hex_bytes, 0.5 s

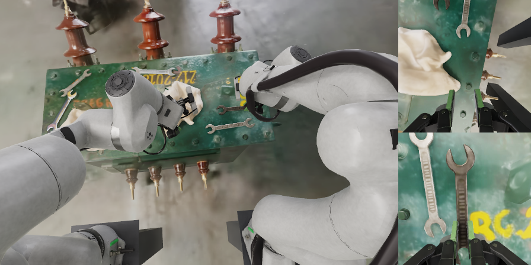R 193 913 423, -26 97 -2, -10 -1 100, 17. L -80 797 304, 26 96 9, 32 1 -95, 33. Camera 966, 0 95 33, 100 0 0

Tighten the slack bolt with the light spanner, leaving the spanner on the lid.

7EF82A8FB80B7F47D3FFF7FA7FE8047FB809804A1C
